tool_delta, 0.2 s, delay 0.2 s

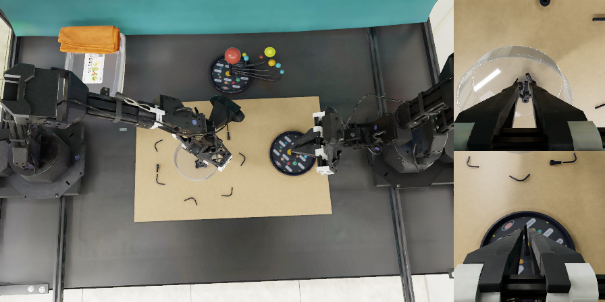R 163 1012 314, -86 51 -1, 0 1 100, 1. L -72 1036 305, 0 100 -1, 79 0 -61, 10. Camera 1066, -1 96 29, 100 1 0

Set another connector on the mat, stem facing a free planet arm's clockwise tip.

R500500500500500500499 L509503500500500491499
